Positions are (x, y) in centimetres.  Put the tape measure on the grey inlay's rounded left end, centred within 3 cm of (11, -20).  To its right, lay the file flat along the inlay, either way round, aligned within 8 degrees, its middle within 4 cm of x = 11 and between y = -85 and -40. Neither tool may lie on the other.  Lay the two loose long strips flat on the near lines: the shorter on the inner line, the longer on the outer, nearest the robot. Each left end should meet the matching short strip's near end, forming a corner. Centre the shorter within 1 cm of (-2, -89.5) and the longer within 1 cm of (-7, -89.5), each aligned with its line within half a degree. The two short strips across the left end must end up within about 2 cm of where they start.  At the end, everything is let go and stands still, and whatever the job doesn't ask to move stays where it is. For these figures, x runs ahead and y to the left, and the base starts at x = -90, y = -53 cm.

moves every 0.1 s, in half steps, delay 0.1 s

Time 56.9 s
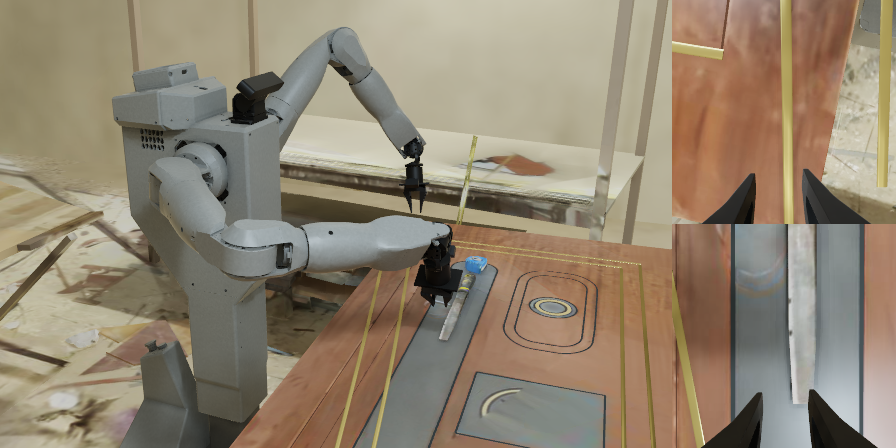C520 R562698645514591539594500466028e454643583 L567704833504594468402511518028e500567836 E500538

R473506444497496503500 L500508500
R468502433e462514481 L500510500
R478498446e469518487 L501508502
R478504448499500503500 L501508502
R467516442496496506500 L500508500
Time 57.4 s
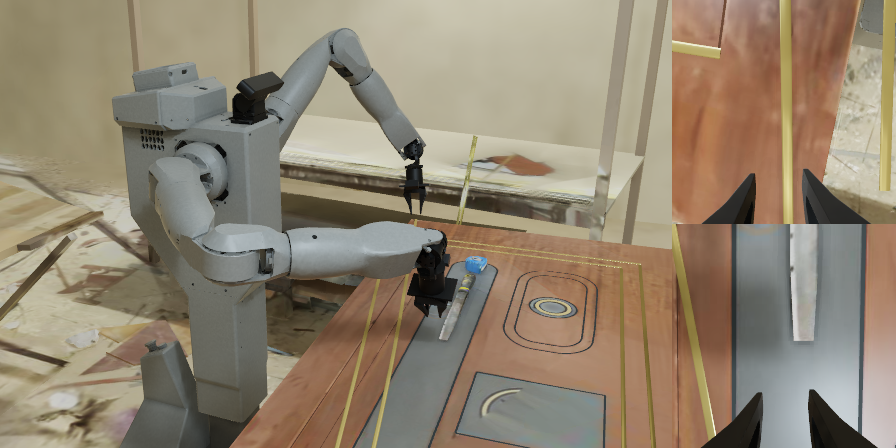C520 R555698629512592537594501467028e445643578 L567706833504594467402510518028e500568836 E500538

R465510432497496503500 L500508500
R479502444e469510489 L500508500
R480498441496500502500e472512490 L500508500
R475502441 L500508500502500499500
R465512432497496503500 L500508500
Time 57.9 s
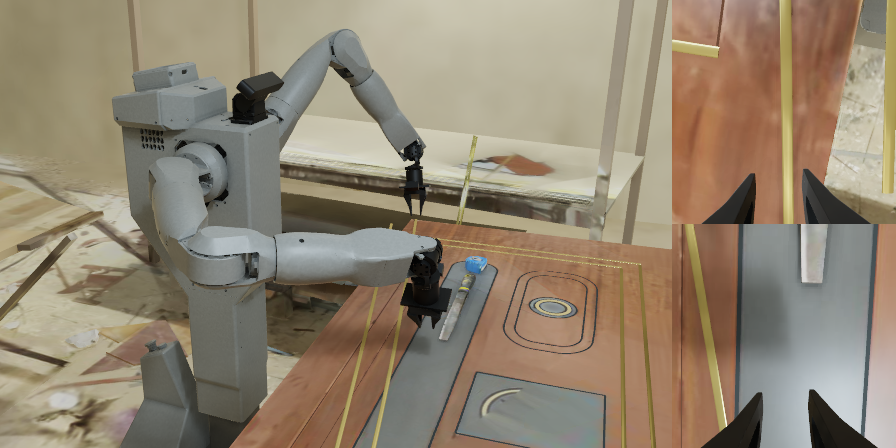C520 R550698616510593536595502470028e438644576 L568707833504595468402511518028e501568837 E500538

R473512446 L497506499
R474508444497500503500 L499506498
R471504441 L499506498
R469504431497496503500 L499508498
R477502445 L498508501
